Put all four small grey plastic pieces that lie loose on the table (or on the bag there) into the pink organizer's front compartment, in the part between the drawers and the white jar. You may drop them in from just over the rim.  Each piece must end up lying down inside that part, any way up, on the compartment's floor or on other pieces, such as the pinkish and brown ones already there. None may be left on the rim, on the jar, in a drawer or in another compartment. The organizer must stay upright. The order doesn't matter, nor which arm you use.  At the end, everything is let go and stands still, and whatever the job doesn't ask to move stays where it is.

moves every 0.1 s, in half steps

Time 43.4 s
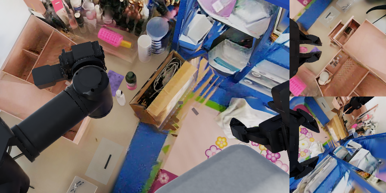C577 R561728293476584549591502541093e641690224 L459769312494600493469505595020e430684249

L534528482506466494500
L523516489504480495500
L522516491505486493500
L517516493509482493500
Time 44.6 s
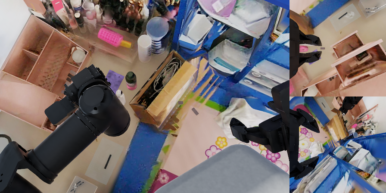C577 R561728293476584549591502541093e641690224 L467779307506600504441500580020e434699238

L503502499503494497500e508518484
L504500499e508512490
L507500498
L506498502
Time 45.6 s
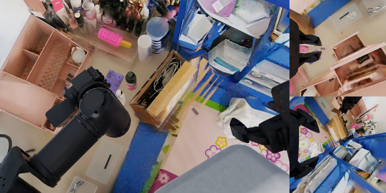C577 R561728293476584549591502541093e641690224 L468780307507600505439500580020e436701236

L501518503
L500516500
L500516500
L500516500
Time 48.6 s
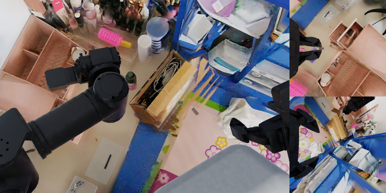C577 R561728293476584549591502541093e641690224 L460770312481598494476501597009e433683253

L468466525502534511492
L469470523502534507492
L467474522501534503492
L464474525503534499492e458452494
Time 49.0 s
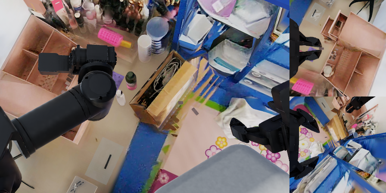C577 R561728293476584549591502541093e641690224 L454766315477597499501501600009e427677252

L464478524502532494492e454452486
L462476525503532492492
L464484524500530487492
L465488522499526485492
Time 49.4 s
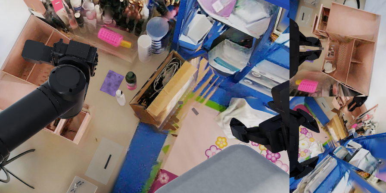C577 R561728293476584549591502541093e641690224 L447764318484599502524502597009e419670248

L474486521501514490492
L479490518500510487492
L487494519499514485492
L476494521498512487492e494510487
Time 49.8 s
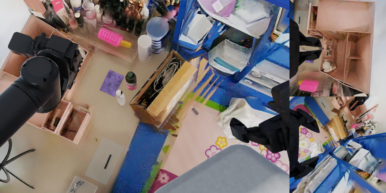C577 R561728293476584549591502541093e641690224 L443764320493600501534502594009e416669246

L486492516501506492492e497516490
L492498510500502489492
L495500509498506489492
L488500515498506489492
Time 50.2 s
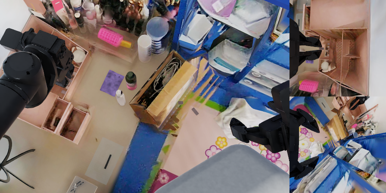C577 R561728293476584549591502541093e641690224 L441765321500600498538502592009e416671245

L492500516498506487492
L493498514500506489492e511516504
L495494513e507516498
L506494508
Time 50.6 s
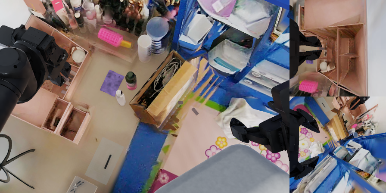C577 R561728293476584549591502541093e641690224 L439766322506600496541501591009e418673246

L507492509
L504492508
L504494506
L504494506
L504496506
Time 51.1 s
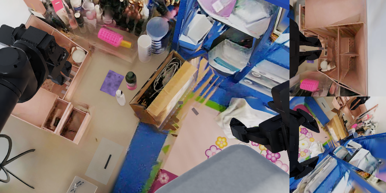C577 R561728293476584549591502541093e641690224 L440765323506600497541501591009e418673246

L503496503
L501498503
hold
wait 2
L500518500
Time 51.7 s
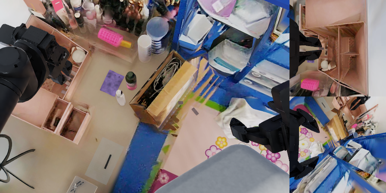C577 R561728293476584549591502541093e641690224 L440765323506600497541500591009e418673246

L502536501
L503548497
L502548494
L500542494e521532501
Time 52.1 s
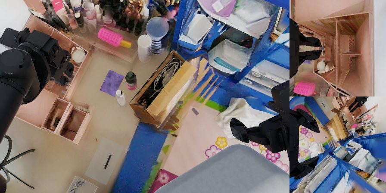C577 R561728293476584549591502541093e641690224 L440773324506600498542500591009e421676247

L502534494e518530498
L508526496
L504520499
L503518499
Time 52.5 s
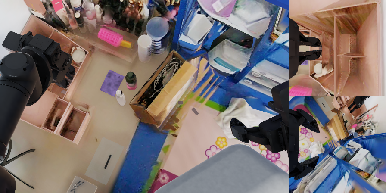C577 R561728293476584549591502541093e641690224 L440777323506600497541500591009e424680247

L503518499
L501518498
L501518496
L502512494498500499514
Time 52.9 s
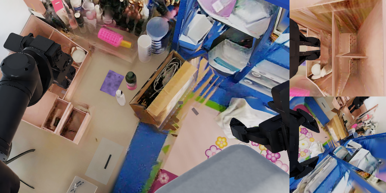C577 R561728293476584549591502541093e641690224 L440780323506600497541500591009e425681248

L502506494498500499506e506512496
L501504496e504512495
L505504498
L504502499
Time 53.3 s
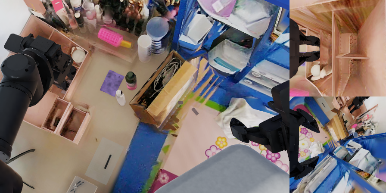C577 R561728293476584549591502541093e641690224 L440781323507600497541500591015e426682248

hold
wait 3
L500474500
L500448500
L498426506
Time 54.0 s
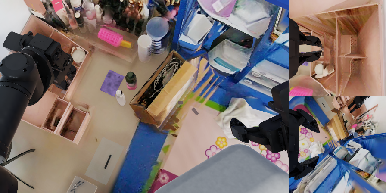C577 R561728293476584549591502541093e641690224 L440775322506600496541501591015e423680246

L500420506
L515422501
L529426497
L553426489503504499500
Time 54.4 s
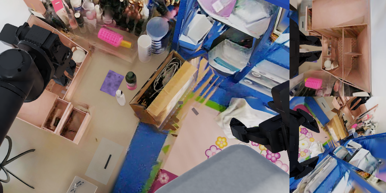C577 R561728293476584549591502541093e641690224 L444760321506600496541501591015e418677244

L567422483503506497500
L581426480501508496500
L582432478501506496500
L577448480501506496504
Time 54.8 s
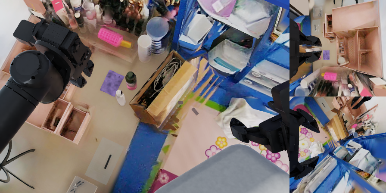C577 R561728293476584549591502541093e641690224 L459747316508600496545501590015e416675243

L572458483501506496500
L563464484501506498500
L567468483501506498500e504480518
L568472481501506498500e507478522
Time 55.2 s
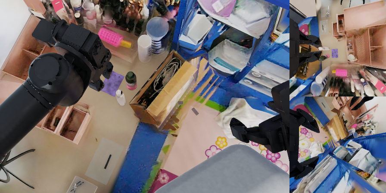C577 R561728293476584549591502541093e641690224 L472741313510599495547500588018e418674245

L564476480501508498500
L567480479499506497500
L569484478499506497500
L569486478501508498500
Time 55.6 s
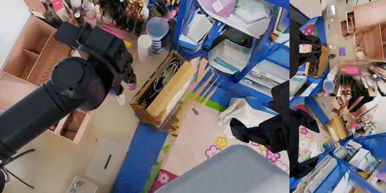C577 R561728293476584549591502541093e641690224 L485737309511599494551499586018e421673249

L569490478499508497500e522488527
L571494478499508497500e526490528
L568496481501508498500
L569504479499508497500
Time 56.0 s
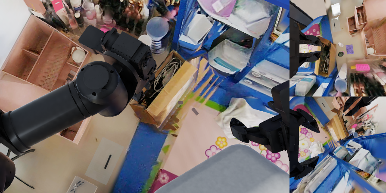C577 R561728293476584549591502541093e641690224 L499736305512599493555499584018e426672254

L570510480499508497500
L569514479499506497500
L567522479499508497500
L566530481500508500500e541506523
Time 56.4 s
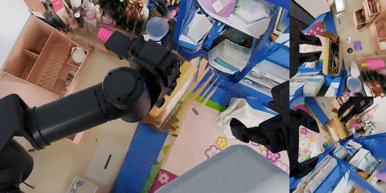C577 R561728293476584549591502541093e641690224 L512739301513599492559499581018e434675258

L564532482500508500500e541504521
L558538484500510500500
L555546487500510500500
L551550486500508500500
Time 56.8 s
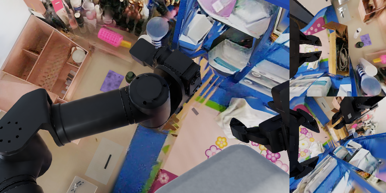C577 R561728293476584549591502541093e641690224 L524747298513599491564498577018e443677262

L546554491499508502500
L540560495501510503500
L537562496501510503500
L530566500503510503500
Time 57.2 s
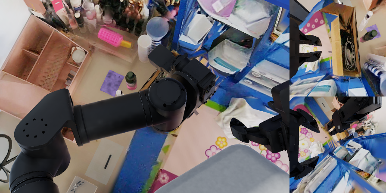C577 R561728293476584549591502541093e641690224 L532758298511599492569498572018e451681263

L524568504504512506500
L518564504504510506500
L510542501501506503500
L502534505503504503500
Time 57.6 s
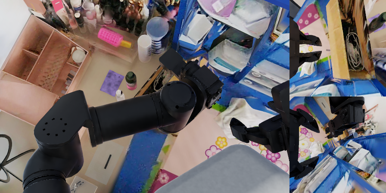C577 R561728293476584549591502541093e641690224 L535769299508599494573498568018e458684263

L502534511505506504500
L504534506503506503500
L500528506503504503500
L500522506503504503500
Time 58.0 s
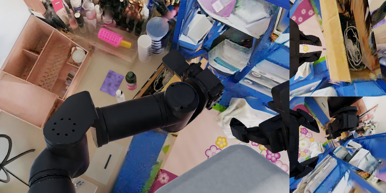C577 R561728293476584549591502541093e641690224 L536774301505600496576498565018e461685262

L501518504
L501516503501502503500e511512493
L501516504503502503500
L506514502
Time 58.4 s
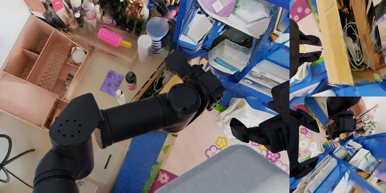C577 R561728293476584549591502541093e641690224 L536777301504600498577499564018e463686262

L503512503502502501500
L500508500
L501504498
hold
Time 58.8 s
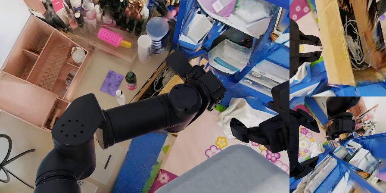C577 R561728293476584549591502541093e641690224 L536779302503600498578499563018e464687262

hold
L502510501
L503518499
L501518496
L501516496
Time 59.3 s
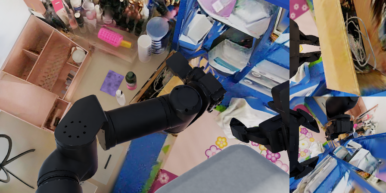C577 R561728293476584549591502541093e641690224 L536781301503600498578499563018e465688261

L501512498
L501512498
L500514500
L500512500
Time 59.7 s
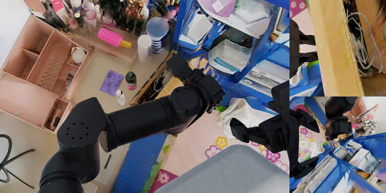C577 R561728293476584549591502541093e641690224 L536784301503600499578499563018e465689260

L501504498499500497482
L501502498499500497482
L499502497500500500487
L498502499500498500492
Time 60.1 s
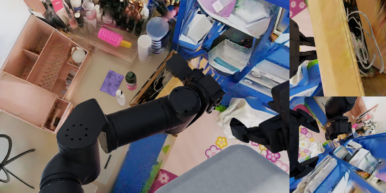C577 R561728293476584549591502541093e641690224 L536784301504600499578498563009e465690260

L498502499500498500492
L499502497500500500492
hold
L499486491498498499492
L501470484498496499492
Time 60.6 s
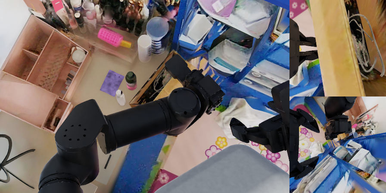C577 R561728293476584549591502541093e641690224 L536783300503600498577499564009e464690259

L495452471502494501492
L486442461504494501492
L472450454504494501492
L463460453505494504492
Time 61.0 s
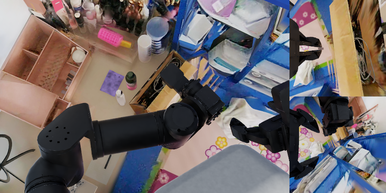C577 R561728293476584549591502541093e641690224 L532774292502600500573499568009e455689258

L460470452505496504492
L457474453505496504492e453476502
L446478456504496506492e452470504
L440478460506498506492
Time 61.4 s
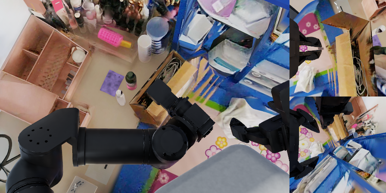C577 R561728293476584549591502541093e641690224 L522769283499600503571499571009e446686257

L462488474
L462490476503498503492
L447486475507496505492e465466505
L432488466506494506492e458458504
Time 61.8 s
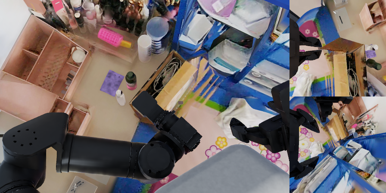C577 R561728293476584549591502541093e641690224 L513767277496600506569499573009e439683256

L457490483504498506492
L455492489502500505492
L442490490505498504492
L424492486506494506492e454460492
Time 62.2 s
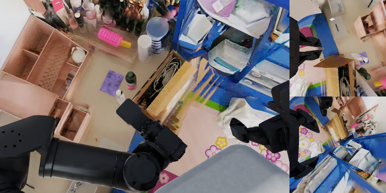C577 R561728293476584549591502541093e641690224 L502766273492599509567499574009e432678255

L425492495504494506492e456454493
L423488507504498506492
L430490514504496506492
L433492521502496505492
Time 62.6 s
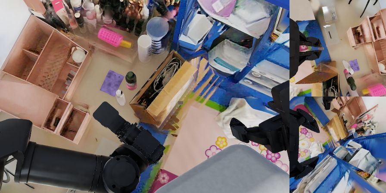C577 R561728293476584549591502541093e641690224 L488765274488599510565500576009e423671251

L436492533503496503492
L434490543504494501492
L442488552504494501492
L445488559502494501492e474466484
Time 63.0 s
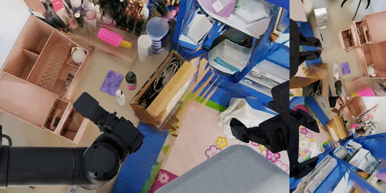C577 R561728293476584549591502541093e641690224 L476765280487599510563501578009e415666246

L445486566503494499492
L465486547504496499492
L468488548502494501492
L468492555499496497492
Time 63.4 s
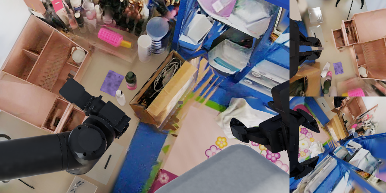C577 R561728293476584549591502541093e641690224 L469764289487599508561501579009e413663244

L454486577503494497492
L470488551
L472490550501494498492e496508492
L469492557498494495492e500514494
